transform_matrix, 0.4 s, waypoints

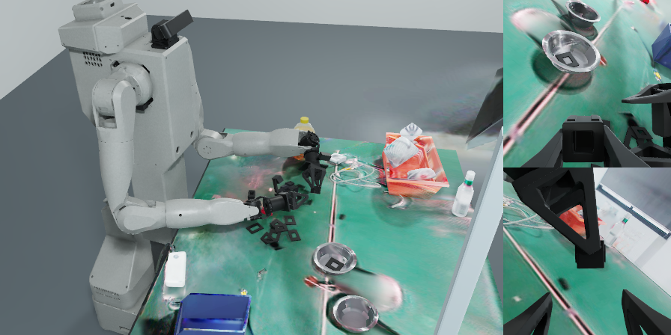R 600 28 149, 72 70 -5, 61 -59 54, 57. L 640 85 168, 34 -84 -42, -79 -50 35, 30. Camera 905 -1469 1324, -27 78 -56, 95 32 0
right matrix: -0.346 0.606 0.717 0.600 0.413 -0.588 0.696 0.028 0.843 0.536 -0.047 0.149; gripper: 0.057
left matrix: 0.507 -0.791 0.342 0.640 -0.213 -0.500 -0.839 0.085 0.835 0.353 -0.423 0.168; gripper: 0.030

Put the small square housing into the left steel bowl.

right matrix: -0.340 0.615 0.711 0.613 0.418 -0.579 0.700 0.041 0.843 0.535 -0.060 0.153
left matrix: 0.501 -0.794 0.344 0.640 -0.215 -0.500 -0.839 0.085 0.838 0.346 -0.422 0.170; gripper: 0.019
